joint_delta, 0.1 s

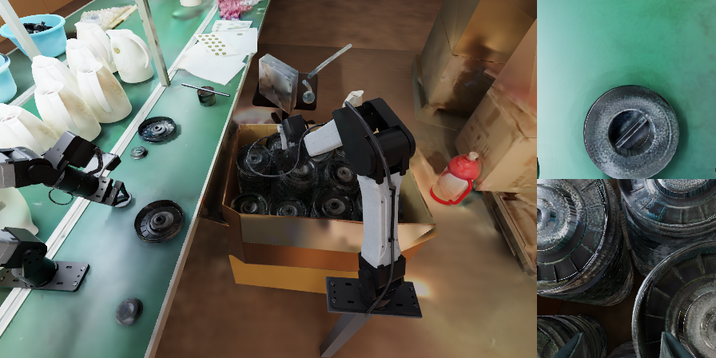R joints 27 116 64 0 0 8, 430 -178 2, 54 28 -79, 36 -93 -9, 38. L joints -28 61 31 -34 -7 -13, 221 305 56, 43 -10 -90, -23 -97 0, 85. Camera -230 -170 672, 65 4 -76, 6 -100 0

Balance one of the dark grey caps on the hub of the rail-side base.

R499499494503506509500 L498496498501497500501
